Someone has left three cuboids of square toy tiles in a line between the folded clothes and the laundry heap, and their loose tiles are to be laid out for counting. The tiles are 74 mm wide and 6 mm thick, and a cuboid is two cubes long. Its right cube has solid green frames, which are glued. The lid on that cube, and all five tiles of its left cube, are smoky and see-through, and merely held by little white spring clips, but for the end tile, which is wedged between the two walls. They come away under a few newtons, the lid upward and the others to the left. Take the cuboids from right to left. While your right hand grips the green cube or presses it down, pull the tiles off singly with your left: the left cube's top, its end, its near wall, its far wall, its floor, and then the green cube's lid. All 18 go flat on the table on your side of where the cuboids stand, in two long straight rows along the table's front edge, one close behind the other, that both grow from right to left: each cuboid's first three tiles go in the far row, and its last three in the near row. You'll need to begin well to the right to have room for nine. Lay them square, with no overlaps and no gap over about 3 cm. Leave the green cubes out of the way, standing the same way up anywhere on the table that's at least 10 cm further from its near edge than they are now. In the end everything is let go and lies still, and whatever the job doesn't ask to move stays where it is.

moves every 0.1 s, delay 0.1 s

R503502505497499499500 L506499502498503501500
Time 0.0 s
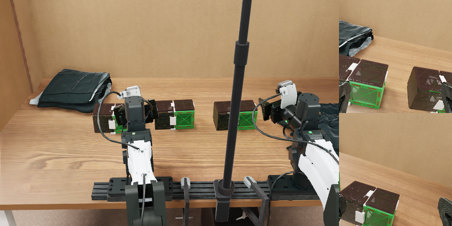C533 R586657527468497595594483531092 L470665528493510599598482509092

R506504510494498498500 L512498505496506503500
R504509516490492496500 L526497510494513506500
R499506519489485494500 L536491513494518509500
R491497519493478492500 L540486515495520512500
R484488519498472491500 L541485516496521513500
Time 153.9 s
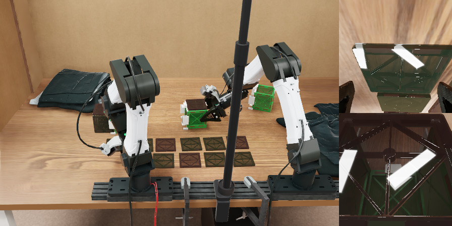C533 R529701562416553494493500600078 L474706501532595499500501600085

L532449551509507495500
L539457547505501492500
L537465547503493490500
L535470545502488489500
L529473537502489489500
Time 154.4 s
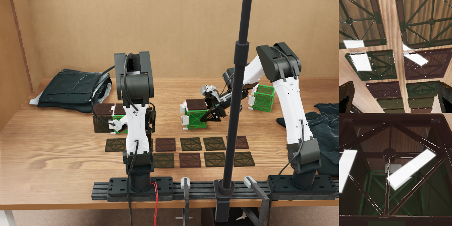C533 R529701562416553494493500600078 L483694514531595499510497599085

L529474538503491490506
L532473542504493490506
L535471546504495490500
L529474539505495490500
L530474539505495490500
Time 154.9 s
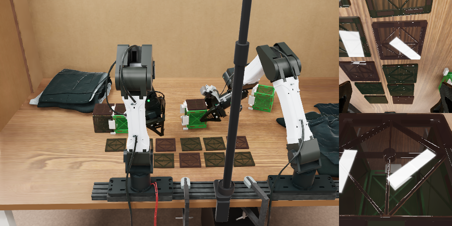C533 R529701562416553494493500600078 L494689526535594499502501600091

L532474541504496490500
L537473547505497490500
L531475539505497490500
L531476538504497490500
L533475541504497489500
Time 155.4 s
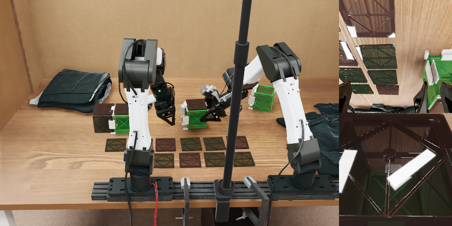C533 R529701562416553494493500600078 L503686536537593499499501600091

L537474545504497489500
L532476536504498489500
L532477535504498489500
L534478538503498489500
L536478539503498489500
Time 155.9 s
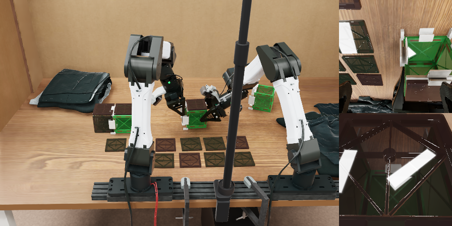C533 R529701562416553494493500600078 L513684549540592502496500600091

L532479533502498489500
L525487525502499490500
L520493519502499491500
L517497515502500491500
L516495516503500491500
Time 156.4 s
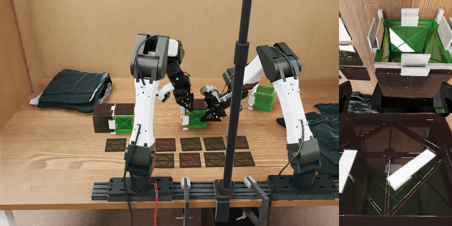C533 R529701562416553494493500600078 L520686557542591501494501600091

L515493514503500491500
L513496511502501492500
L511499509501501493500
L510501507501501493500
L510504507501501493500
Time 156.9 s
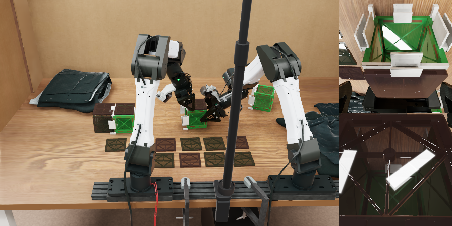C533 R529701562416554494493500600078 L522687560544590504493499600091

L509505504500501494500
L509497504500501493500
L509492505501501493500
L509491505501501493500
L509491505501501493500
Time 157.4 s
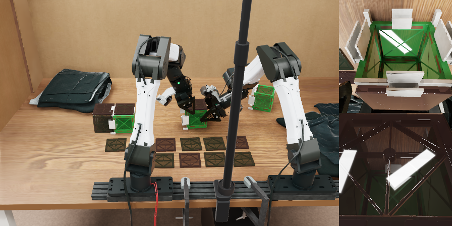C533 R529701562416553494493500600078 L522690560544590503492500600091

L509491505501501493500
L509491505501501493500
L509491505501501493500
L507491505502501494500
L505491505502501496500
L503492505502501497500
L500495504
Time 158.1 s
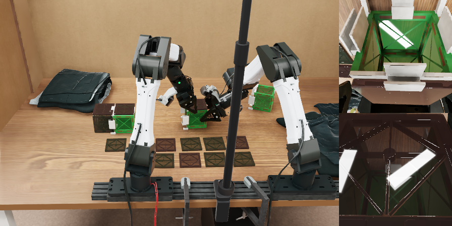C533 R529701562416553494493500600078 L524689560549587503493501600091

L499498502
hold
hold
hold
hold
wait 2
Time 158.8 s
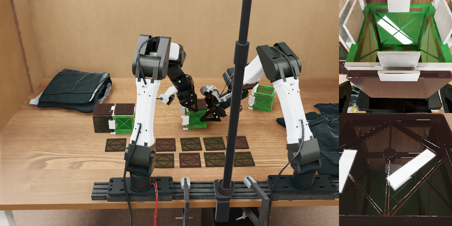C533 R529701562416553494493500600078 L525688561550586503494500600091

hold
hold
L499501500500500501477
L499500500500500501477
L499500500500500501489
L500500500500500500494
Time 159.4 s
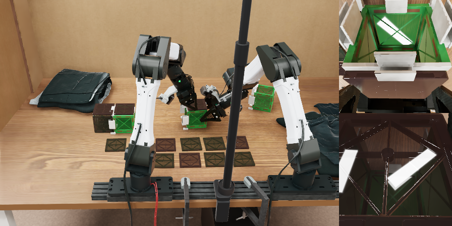C533 R528701562416553494493500600078 L525688561549587504494499600074

L499500500500500500494
L499500500500500500494
L500500500500500500504
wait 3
L500496500
L500491501
L501486502
R502502500 L502483502
R504504500 L503486501
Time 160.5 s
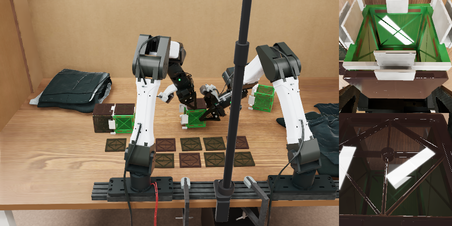C533 R528700562415552493491499600078 L524686561548588503494500600074

R504506500 L503489500
R504506499 L494484502503499498500
R503506499 L485478502503499498500
R503506499 L479466500504499498500
R505505500 L475454499506499497500
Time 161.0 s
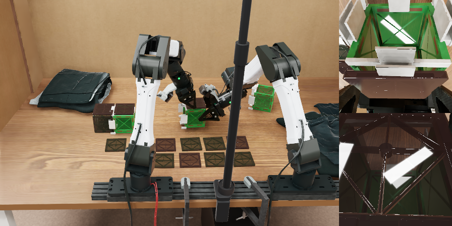C533 R526699561415551492490499600078 L523685560547588500494503600074

R508505502 L478455503508499498500
R505501500 L474462497509499498500
R499500496 L473477484504500498500
R498500495 L467486474
R498500495 L474491477
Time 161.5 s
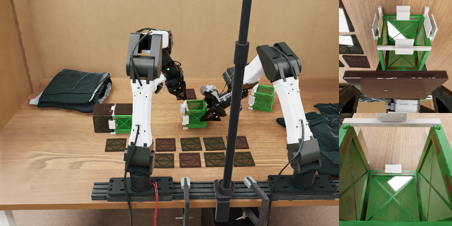C533 R529701563416554495493499600078 L512675558548588504492500600074

R498500495 L476496476500501498500
R498500496 L475499472
R498500498 L469502467
L479499476
L480500476502501498500
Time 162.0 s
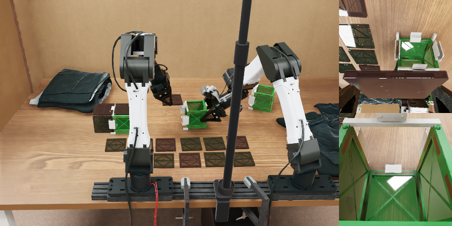C533 R529701562416553494493500600078 L499675549547588503491502600074

L478503473501501498500
L471506468
L469508468501501497500
L471509468502502498500
L472511468502502498500
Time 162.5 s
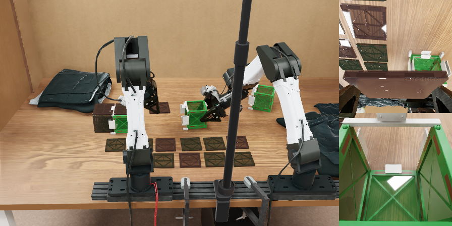C533 R529701562416553494493500600078 L488679539547588502491503600074

L483506477502502498500
R500494505501501501490 L482507476502502498500
R502488509502502501490 L479509473502502499500
R503483514502503501490 L473513468
R501483513502502501490 L482508477502502499500
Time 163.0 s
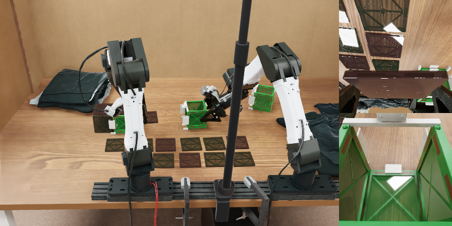C533 R529701562416553494493500600078 L478683531548588502491503600074

R504481523503505502490 L482510476502503500500
R506480533504508502490 L480512473502504500500
R508479541504510502490 L474516468501503500500
R505481534503507502490 L482511476502503500500
R506486535502508503490 L483513475502504500500
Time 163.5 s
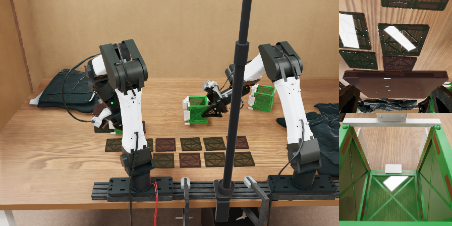C533 R531698568416555500499500600078 L467688522549587503491502600074

R507493537501509502490 L481517472501504500500
R510497543500511502490 L475521468500504500500
R508497536500509502490 L483518476500504500500
R507497534501509502490 L484520476500505500500
R506497534501509502490 L483522475501504499500
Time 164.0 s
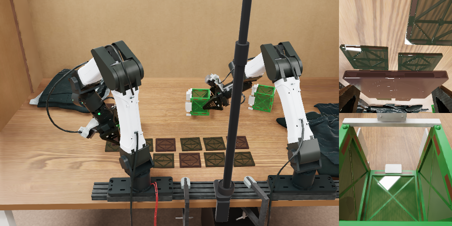C533 R534697579417555508510500600078 L457693513548588503494500600074

R506498535501509502490 L482524473500504499500
R507499533501508502490 L486521475500504499500
R506498525501506502490 L493514483500504499500
R504499521501504502490 L498515487
R502500519502503503490 L500517490
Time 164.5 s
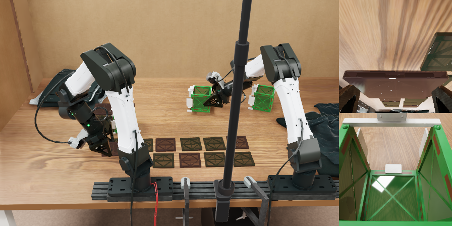C533 R536699587418555515518500598078 L449700507547588502497499600074

R502500519502503503490 L502518490
R503500517502503502490 L503516489
R503499516502503502490 L503513490
R502498517503503502490 L503512491
R502498517503503502490 L504512491
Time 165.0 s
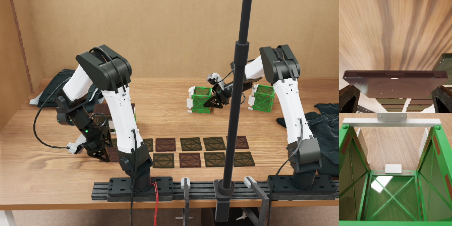C533 R537701589418555517520501598078 L448705505547588502499498600074

R502499516502502502490 L504512491
R503499515502502502490 L505511491
R503499513502502502490 L505508492
R503499512501502502490 L506505493
R502499511 L506504493
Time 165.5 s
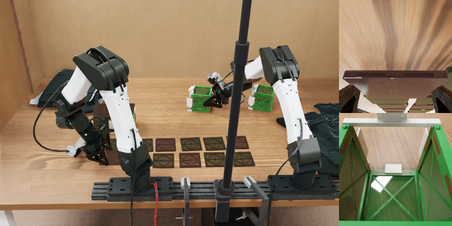C533 R537701591418554518521500598078 L447707505547588502499498600074

R502498511 L506504493
R502499511 L506504493
R502499508 L504503495
R501498505 L502502498
R500498502
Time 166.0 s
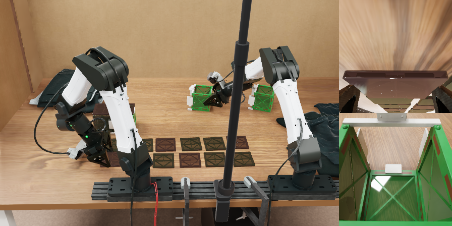C533 R537701593418553520523500597078 L448708503549587501498499600074

R499498501
R499498501
R499498501
hold
hold
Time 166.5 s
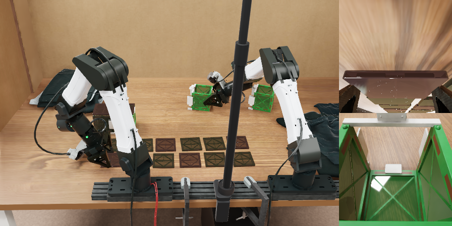C533 R537701593418553520523500597078 L448708503549587501498500600074

hold
hold
R500499500501500500515 L500500500500500500514
R500499500501500500515 L500500500500500500513
R500499499500500500511 L500500500500500500507
R500501498
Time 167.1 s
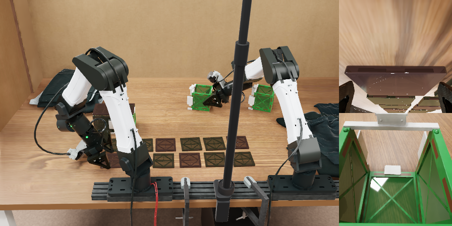C533 R537701594417552520523499597091 L448708503549587501498500600086

R500501498
hold
R508494498 L501492501501500501500
R516487498 L502485501502500502500
R521481498501501500500 L497473509505501506500
R521474500504500500500 L491464518508502511500
R515471497505499500500 L488464523509502512500
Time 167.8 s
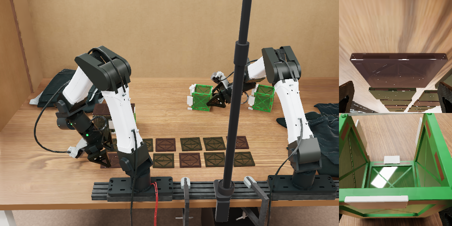C533 R542701594418554520525503597092 L449705503548588502498499600086

R512473495505498500500 L489464531508503512500
R512476494504498500500 L494464535505504511500
R515479493503498500500 L496462539505504511500
R512482494503498500500 L496469530504502509500
R510479494504498500500 L493471530502498510500
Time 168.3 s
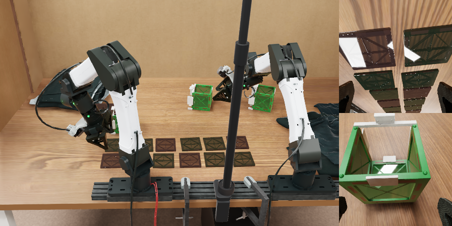C533 R548695593418553521526502597092 L447693514538593506505492599086

R508476493504498500500 L491472534500494512500
R508472493504498500500 L489470542500493514500
R506476495504498500500 L492478529499493510500
R500477493504497500500 L492483528498494510506
R494477491504497500500 L491484532498495511506
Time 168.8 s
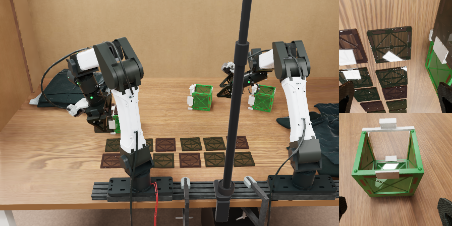C533 R551690592418554520525502597092 L444685526526596509503490599087

R490472489505496501500 L489480542500496513500
R491473490505497501500 L491483533501496511500
R480477483503496500500 L490485532501496512500
R468483475500494500500 L489485536501497513500
R459484471500494500500 L487483543501498514500
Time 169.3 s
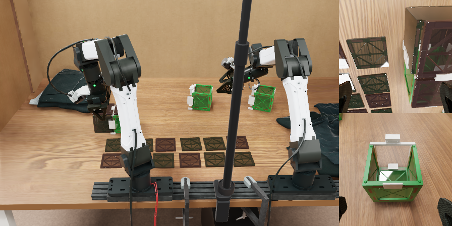C533 R549684590417552520523499597092 L441681539514599509501491600091

R467486476500496499500 L490485533501498512500
R470486479499498499500 L491490527501497511500
R469488481500499498500 L492494525501498510500
R463489479500499498500 L493495529501498510500
R471491481 L495495523501499509500
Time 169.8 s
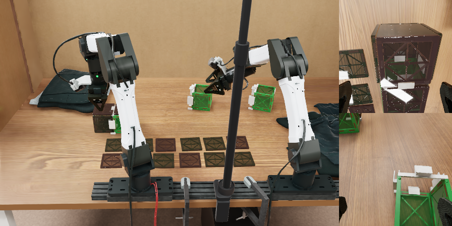C533 R534680583415551514516499599092 L437679550502600509501491600091

R471492482499499498500 L497493516502499507500
R470492483 L498491510502499505500
R465491482500500498500 L498491509502499504500
R471492483 L499491509503500503500
R471492483500500498500 L500492509502500503500
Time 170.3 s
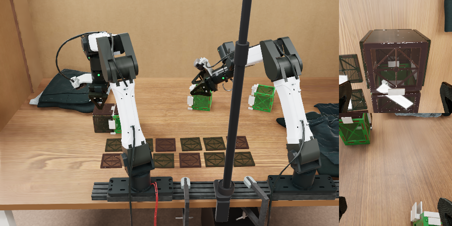C533 R521679577415551510512499599092 L436680553498600509500491600091

R470491485501500499500 L500494507
R464490484 L500496505
R471491486502500499500
R470491487
R467491489502501499500
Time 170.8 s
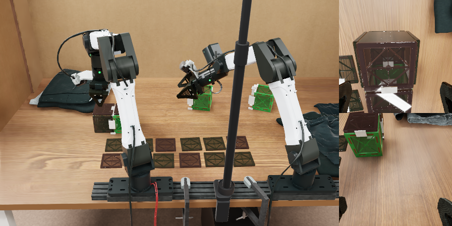C533 R507678570415552506507501600092 L436678555495599511500489599091

R462491489502501499500
R468493492
R468500492501501499500
R467508492500501498500
R461511490499501497500
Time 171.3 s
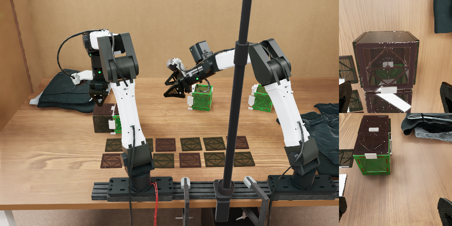C533 R494673565414550505505498600092 L436678556495599511500489599091

R469510491499501497500
R468510491500501497500
R467511492
R464513491500501497500
R470514490499501497500
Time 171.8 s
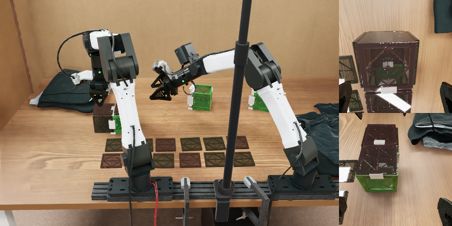C533 R480674561414550503503498600092 L436678556495599511500489599091

R475516492
R480517496500502497500
R481518497500502497500
R483517496
R485514496
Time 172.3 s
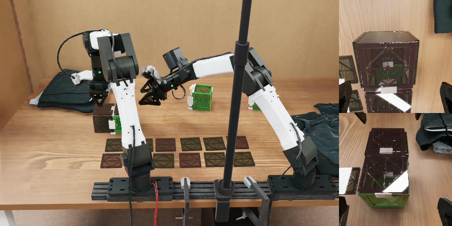C533 R472677557414551501501499600092 L436678556495599511500489599091

R487512498501501498500
R488510499
R488512498
R488512497
R488513496
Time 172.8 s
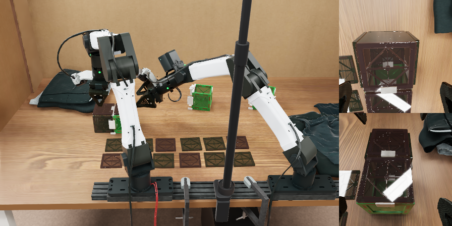C533 R467680556414551501500499600092 L436678556495599511500489599091

R491511498
R494509499
R495508501
R495507501
R496507500
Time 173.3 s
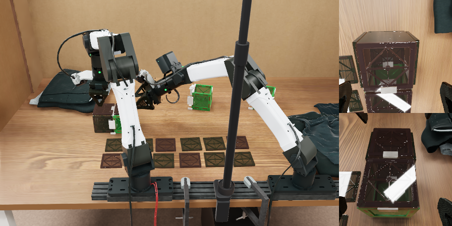C533 R466681555414551500500499600092 L436678556495599511500489599091

R496508500
R497508499
R497506500
R499502500
hold
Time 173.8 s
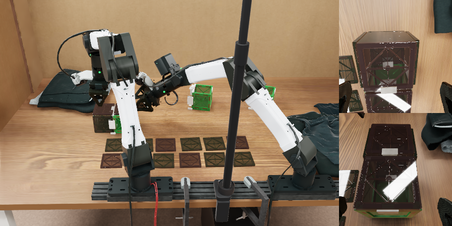C533 R465683555415553502501499600092 L436678556495599511500489599091

hold
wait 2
R500500497498498500500 L502502498
R501502494497497500500 L503503497
R501507494497497500500 L504510496498501498500
R501514494496497499500 L504516495496501498500
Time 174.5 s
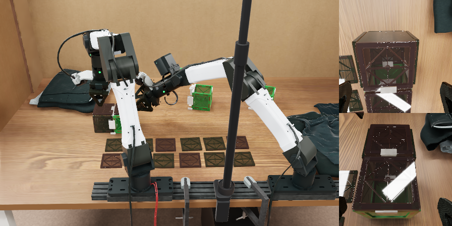C533 R465683555415553502502499600092 L436678556495599511501489599091

R502521495495498498500 L504522494494500497500
R502527496495498497500 L504527494493500496500
R495525495497498499500 L504527493493500496500
R488521495500497501500 L504525493494500497500
R485518495501497502500 L504520493495500497500
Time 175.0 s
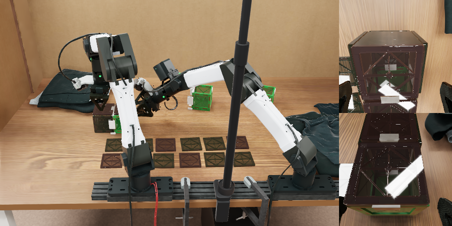C533 R464690555416555500501501600092 L436683555497600505501495600091

R486515495501498502500 L504517493495500497500
R490514497 L504514494496500498500
R495509500 L503511494497500498500
R497509501 L503508494
R498508502501500501500 L503508494
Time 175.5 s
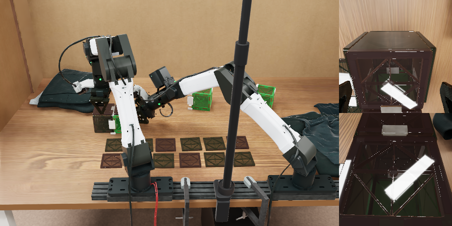C533 R460696554415553499499500600092 L437687555499600503501497600091

R498509502 L503508494
R499512500 L503508494
R499515500 L503506496
R499514500 L502504498
R499510500 L501502499
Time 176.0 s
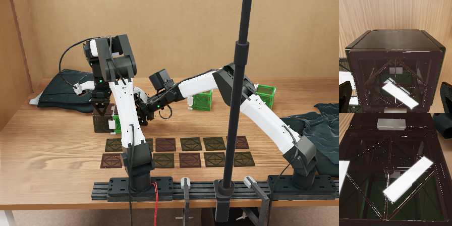C533 R459698554414552500499499600092 L437688554500600501501499600091

R499504500
hold
hold
hold
R500503499
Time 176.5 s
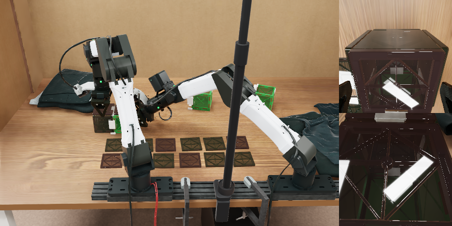C533 R459700555415552500499499600092 L437689554500600501501499600091

R500502500
hold
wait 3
L500501500
L499502500
hold
